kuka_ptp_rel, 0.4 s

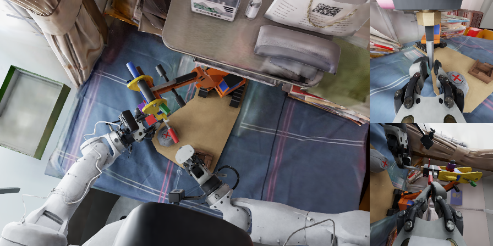R joints -22 -50 -39 -113 -153 25 50, 295 40 208, 57 82 0, -17 12 98, 0. L joints 90 -74 -75 -67 95 -29 44, 395 139 83, 73 -68 5, -68 -73 1, 13. Camera 218 8 1192, 16 4 -99, 27 -96 0

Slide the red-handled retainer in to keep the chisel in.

L: PTP_REL {A1 3.17, A2 0.86, A3 -1.71, A4 -7.70, A5 -2.30, A6 -1.03, A7 -5.10}
L: GRIP(0.0)
